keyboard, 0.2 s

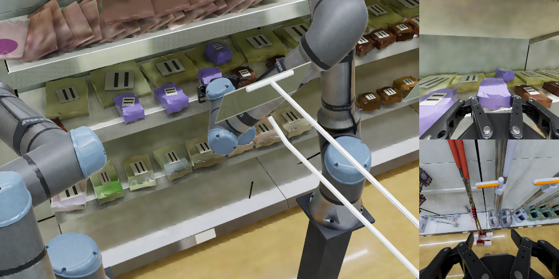R -202 752 278, 19 87 -45, -92 0 -39, 87. L 10 1018 1353, -27 14 95, 96 -1 27, 64. Camera 1080, 0 69 73, 100 0 0

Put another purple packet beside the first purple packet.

L> r36 x40
